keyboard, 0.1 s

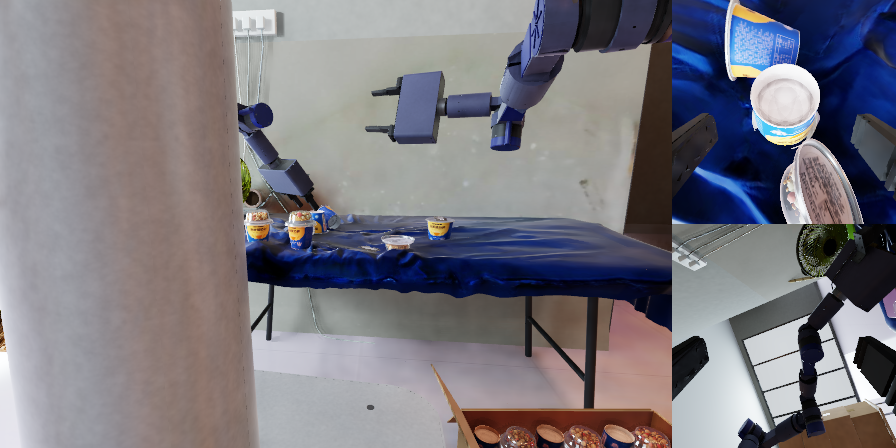R 88 -101 872, -88 0 47, -18 93 -33, 82. L -83 135 1016, 50 76 41, 63 0 -78, 71. Camera 217, 0 18 98, 100 0 0

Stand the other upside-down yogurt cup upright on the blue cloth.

L> r1
